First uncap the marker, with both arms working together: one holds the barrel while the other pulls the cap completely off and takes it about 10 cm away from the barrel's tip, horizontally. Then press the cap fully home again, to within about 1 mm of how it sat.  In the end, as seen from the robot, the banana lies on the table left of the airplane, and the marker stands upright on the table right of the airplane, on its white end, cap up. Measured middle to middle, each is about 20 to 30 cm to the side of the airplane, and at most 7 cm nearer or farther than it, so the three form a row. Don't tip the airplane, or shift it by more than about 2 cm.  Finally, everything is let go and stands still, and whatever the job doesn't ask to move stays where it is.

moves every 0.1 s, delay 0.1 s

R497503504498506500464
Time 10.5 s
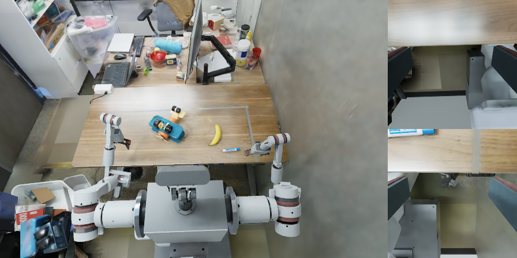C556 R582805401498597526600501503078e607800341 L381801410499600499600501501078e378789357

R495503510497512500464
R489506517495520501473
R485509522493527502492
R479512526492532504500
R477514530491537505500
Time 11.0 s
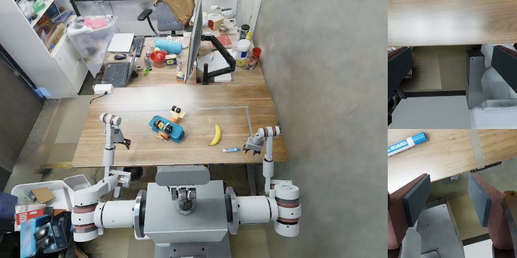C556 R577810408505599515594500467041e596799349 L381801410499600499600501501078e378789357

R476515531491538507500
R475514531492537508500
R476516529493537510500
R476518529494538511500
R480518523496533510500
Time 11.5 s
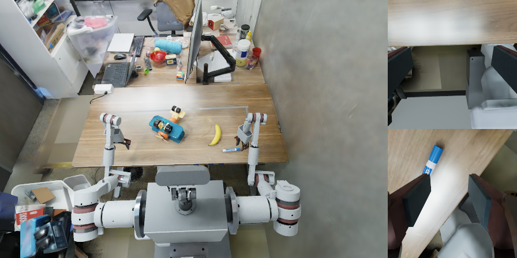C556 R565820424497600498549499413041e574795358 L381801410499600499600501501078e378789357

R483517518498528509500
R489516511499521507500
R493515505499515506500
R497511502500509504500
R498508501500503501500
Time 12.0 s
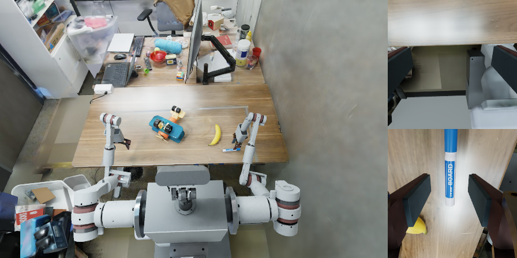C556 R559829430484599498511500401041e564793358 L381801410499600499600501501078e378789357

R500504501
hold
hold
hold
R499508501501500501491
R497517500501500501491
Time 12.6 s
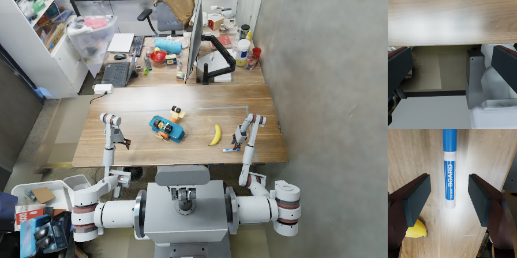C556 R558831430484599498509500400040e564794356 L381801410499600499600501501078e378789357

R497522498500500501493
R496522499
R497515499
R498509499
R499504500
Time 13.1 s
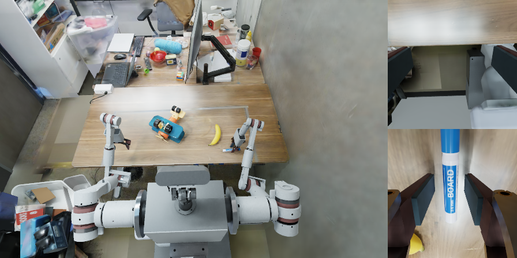C556 R557840430483599499509500400033e563797352 L381801410499600499600501501078e378789357

hold
hold
hold
R500501500500500500493
R500502500500500500493
R500502500
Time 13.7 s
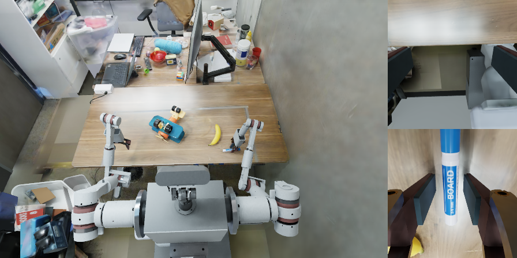C556 R557841430483599499509500400031e563797352 L381801410499600499600501501078e378789357

R500502500
R499502500
R499503500
R500503500
R500502500
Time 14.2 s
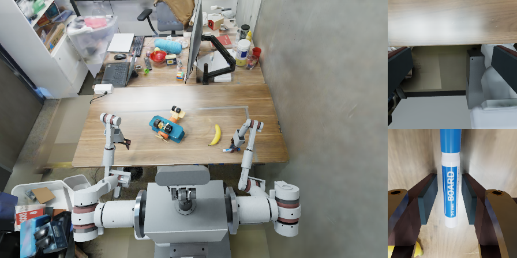C556 R556842430483599499509500400026e563797352 L381801410499600499600501501078e378789357

R500500500
hold
hold
R500499500
R500498499
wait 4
R500499500 L509499501500499498465
R500498500 L518498501501499496465
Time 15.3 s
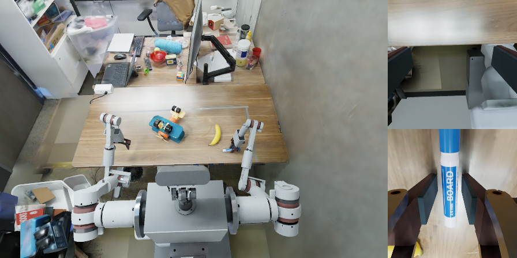C556 R556842430483599499509500400026e563797351 L381801410500600499600500502074e379789358

R501498501500500500486 L533496502501498493473
R500499501500500500486 L543494503501497491491
R500499500500500500491 L554493505502497488500
L560492505502497487500
R500490500 L563492504502497487500
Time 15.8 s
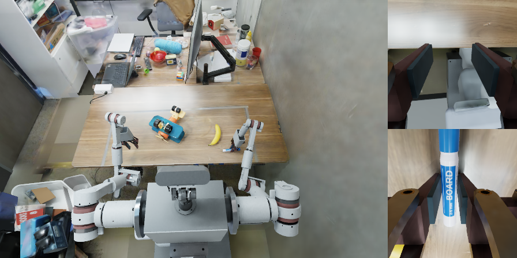C556 R556842430483599498509500400016e563797352 L402799412515599502599485507042e394789359

R500481500 L563492504502497486500
R498471501505488501506 L562491504501496486500
R497466500509476501500 L562492504501496487500
R489462497511468502500 L563492504502497487500e520503490
R480460495512463504500 L562492503502497486500e511506489
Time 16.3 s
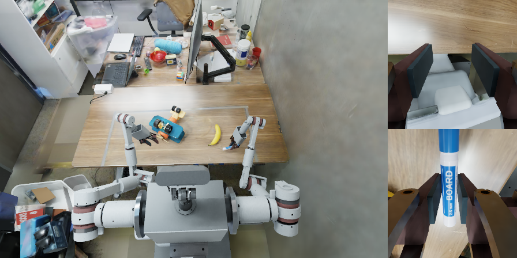C556 R554831429481598501527506404016e565796354 L431794416536593508592463512042e415787357

R471465493512462507500 L559493503501497487500
R466471491511462508500 L561492503501496487500
R462476489509461509500 L562492503502496487500e513507485
R460478489508461510500 L562493502501497487500e505509485
R459478488506462512500 L559497502501497488500
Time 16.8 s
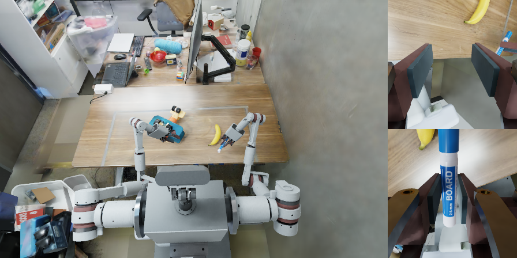C556 R536812423463593499584533457016e567793358 L468789421560579516577438517042e424790350

R459479488504462513500 L560497503502497487500
R464481490502466511500 L553501502501497489500e497512485
R469484491500471509500 L545505501500498491500e493511487
R476487493499478507500 L533508501500499495500
R482490495499483506500 L525508500
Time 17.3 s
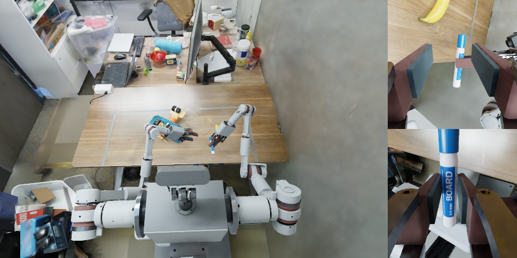C556 R518803416452584475584552512016e565786367 L495788424573565522562424518042e426795343

R488493497500489504500 L517505500e484503506
R492495498500493502500 L512503500e475504511
R496498499500496501500 L503503500
hold
hold
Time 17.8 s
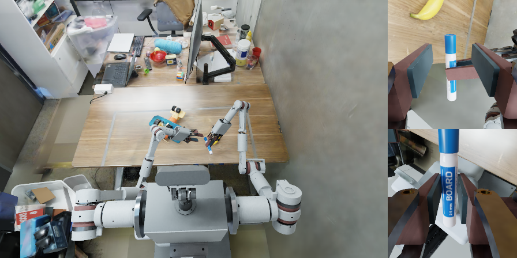C556 R513800415452581467578557525017e563782370 L502791424573564522561423519042e421796344

hold
L505506502
L510511503
L515515504e483503506
L519519504e478502509
L514518504
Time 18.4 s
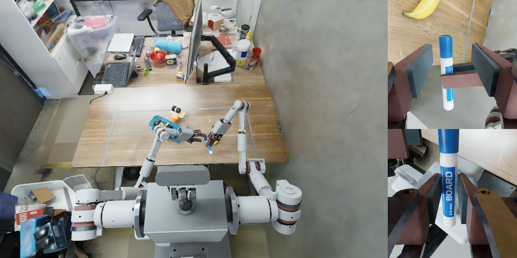C556 R513800415452581467578557525017e563782370 L507794425574563522560423519042e419796344

L513514503
L510508502e482499510
L506505501e474498515
R500499500500500500490 L499504501501500501460
L499501500500499500460
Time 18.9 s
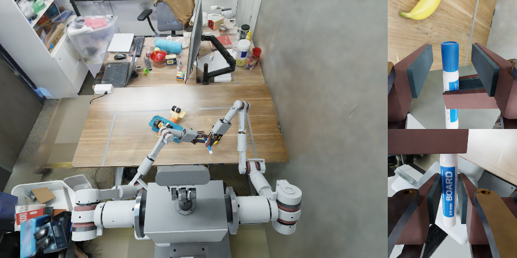C556 R513800415452581467578557525016e563782370 L512801427573564522561423519036e411796349

L500500499500500500470e486497508
L500500500500500500488e486497509
L499500501500500500488
L500500500500500500488
L500500500500500500487
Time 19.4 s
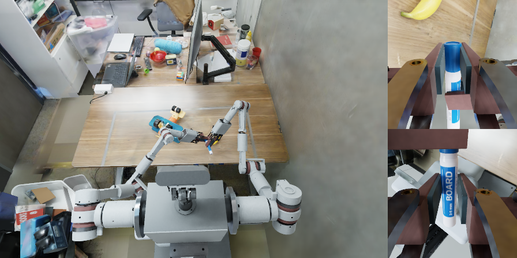C556 R513800415452581467578557525016e563782371 L512801427573564522561423520015e407795350

L500500500500500500486
L499500504500500500486
L498500507500500500486
L496500513e484491516
L496500516e480488520
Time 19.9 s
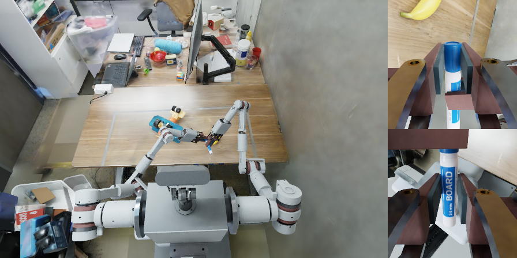C556 R514800416452581467579556524016e563782371 L512801428574564521561423519015e406794352

L492500526
L490500533
L488500540500500500508
L487500545e491475527
L488499539e490476525
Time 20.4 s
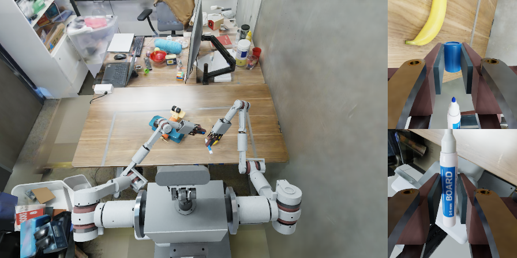C556 R514799415452581467578557526016e563782371 L508801444574564521561423519016e401787362

L490499531
L494499520
L496499512
L498500506
L499500502e495496504
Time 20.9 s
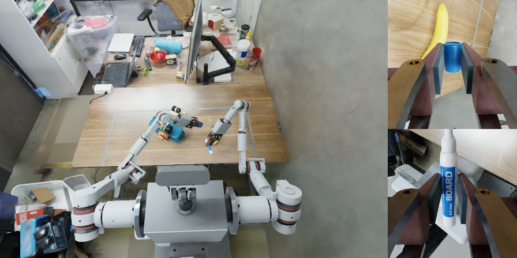C556 R514799415452581467578557525016e563782371 L503801456574564522561423519016e398779369

Le494497503
hold
hold
hold
L503500490
L505500480
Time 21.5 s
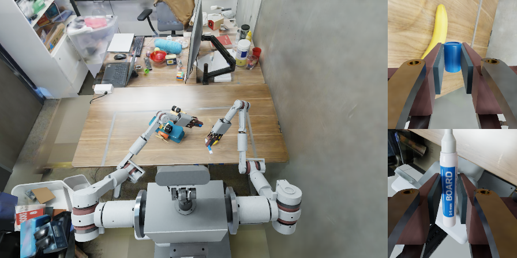C556 R514799415452581467578557525016e563782371 L504800456574564522561423519016e397779369

L509501467
L511501459
L510501462
L508501470
L506501480e494505495
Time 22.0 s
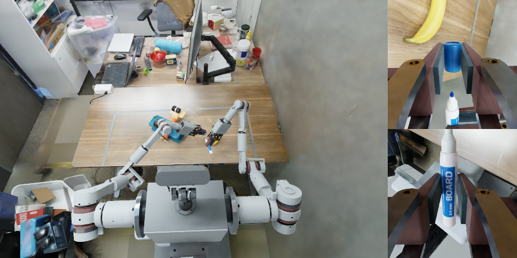C556 R514799415452581467578557525016e563782371 L508800440574564522561423519016e397787363

L504501487e493501499
L500501495
hold
hold
hold
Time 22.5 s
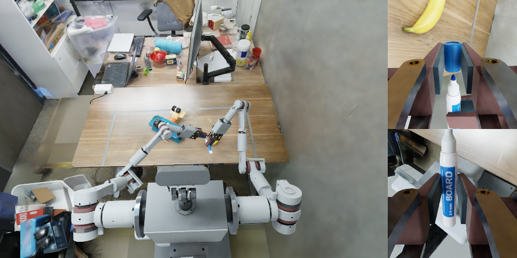C556 R514799415452581467578557525016e563782371 L510800435574564522561423519016e395788361

L501500496
L502500492
L503500490
L503500490
L503500490
L503500491e496501500
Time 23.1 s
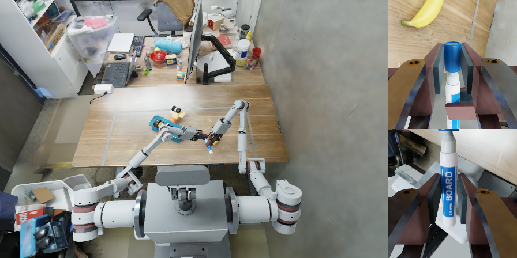C556 R514800415452581467579557525016e563782371 L511800431574564522561423519016e395790359

L503500491500500500490e495500500
L502500491
L502501490
L503501490
L503501491
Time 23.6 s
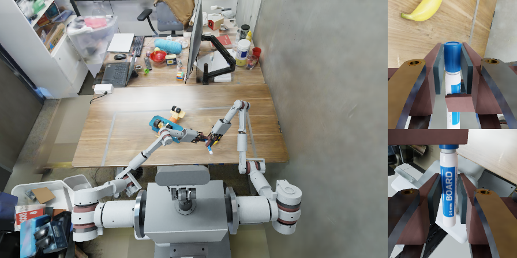C556 R514800414452581466578557526016e563782371 L512800427573564523561423520016e394791358

L503500491
L503500491
L503500492
L503500492
L500500500500500500490
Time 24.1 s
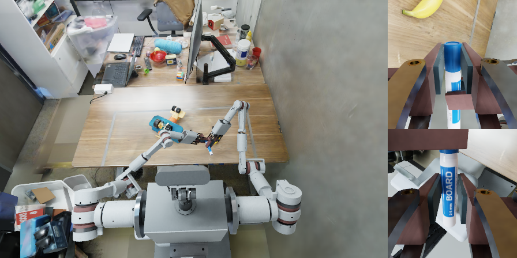C556 R514800413453581465578557527016e563782370 L512801426573564525561423521015e394792357

L500500500
L502500497
L502500497
L501500497
L500500503
L499500508
L499500505500501500540
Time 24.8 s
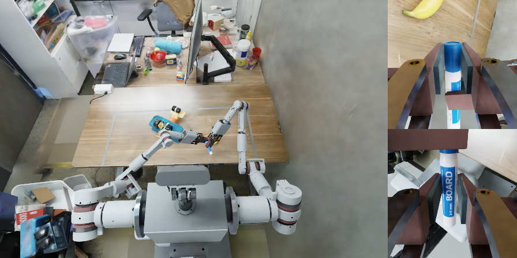C556 R513800414452581465578557526016e562782370 L512801426573564524561423521015e394792357

L500500501500500500540
R500500500500501500507 L500500500500500500534
L499500500500500500515
L494497507
L490494514
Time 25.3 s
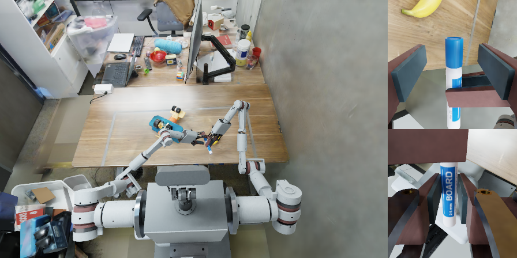C556 R513800415452581467578557525016e563783370 L512801426573564522561423520055e394791358

R509503500 L489498522505502503500
R517506500 L491503526509503506500
R527509503509502500500 L502512520517506510515
R533511505518504501500 L512519511523509513515
R538513511527506501500 L516523503524510515511
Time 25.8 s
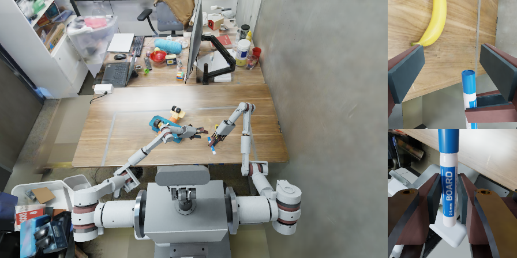C556 R521802416450583475578555529017e568787366 L509803437567567531570429501062e393787362

R541512517533507501500 L517522502524510515500
R541511520534508501500 L519522500524510515500e524514483
R540511523534508501500 L519522500525510515500e528519475
R539510524534508501500 L520524498523510514500
R538510524534508502500 L517524500524510515500
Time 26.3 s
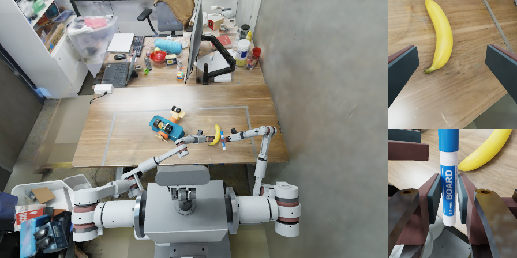C556 R540806430446576535580535548017e583804339 L519814439555567551584462461068e402791358

R537511523533508502500 L514521501521508513500e517515477
R537512522532508502500 L512520500517507511500e519519471
R532511519528507502500 L509516501512505508500
R526512515523506502500 L505513502510504506500
R520508513518505502500 L504510503506502503500e511511479
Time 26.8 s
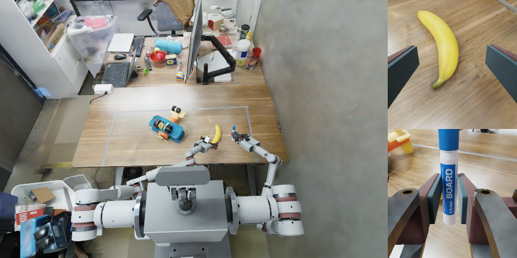C556 R557809443450541576585509551017e584813304 L525823440549559564582494443068e409796350

R515507510513504502500 L503510502e516512475
R510504507509502501500 L502506500
R506503504506501501500 L500502499
R503501502503501500500 Le506504491
Le506503491
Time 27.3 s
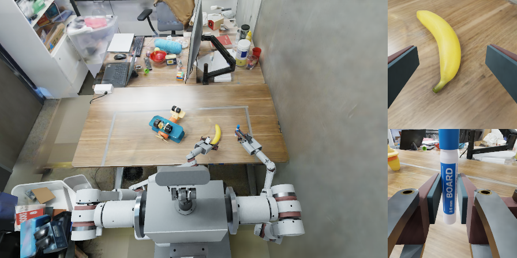C556 R564811449453519586588499548017e579813297 L525826441548558566581500442068e413799344

hold
hold
hold
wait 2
L502503508
L504506515
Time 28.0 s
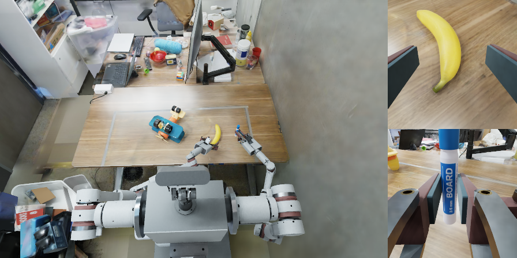C556 R564811449454519586588499547017e579813297 L526827442548558566581500442068e414799342

L507511521
L509514524e519491505
L512516523e522490504
L515517520
L513514517
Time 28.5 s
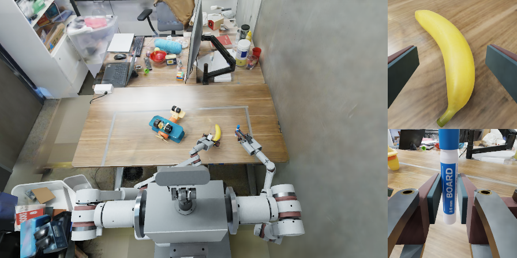C556 R564811449454519586588499547017e579813297 L530834453548557566581500442068e421795346

L510511514
L507507509
L504504506
L502502502499499500460
L500500500499499500460
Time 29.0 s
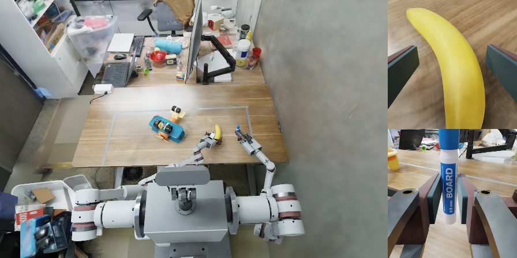C556 R564811449454519586588499547017e579813297 L534838458548557566581500442068e426791349

L500499500500500500461e496498506
L500500500500500500480e495498506
L500500501501500501485
L500500500500500500485
L499500500500500500485
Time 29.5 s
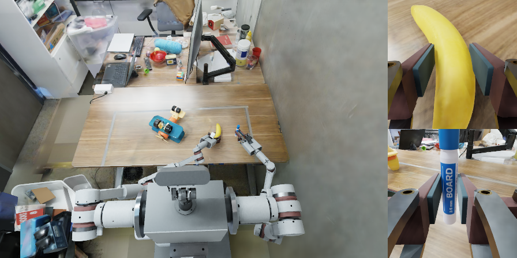C556 R564811449454519586588499547017e579813297 L534838459547558567582500442036e426790350

hold
hold
hold
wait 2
L495494493
L490489486
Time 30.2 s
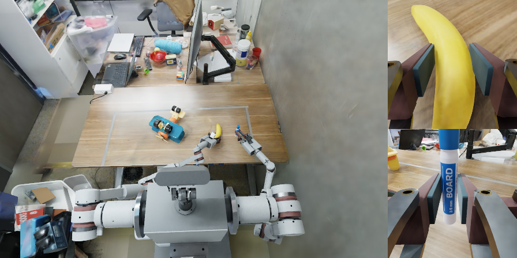C556 R564811449454519586588499547017e579813297 L534837458547558567582500443036e425791350

L484479478
L479470471
L480456472
L482445475
L487435486e501499500
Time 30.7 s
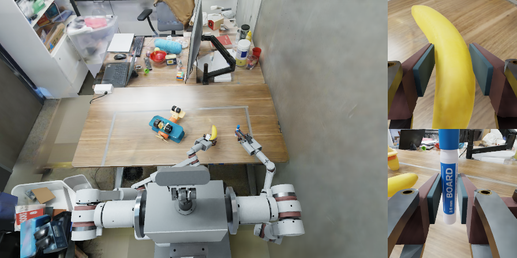C556 R564811449454519586588499547017e579813297 L524821445546559566582500443036e415797346

L493432495e511492508
L478440504
L460449511
L444470516500498500490
L438482518
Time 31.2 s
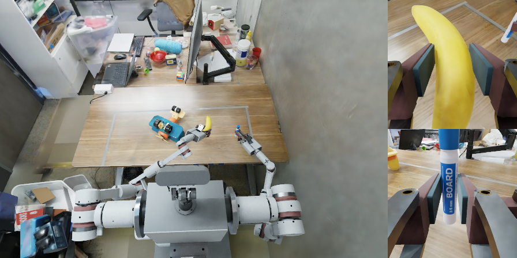C556 R564811449454519586588499547017e579813297 L511792444547558566582499442036e411794351

R496500502 L433495518500497500490
R491501505 L432498519501496500490
R484502509 L432500518
R479503511 L432501518500497500490
R473503513 L431500518500497500490
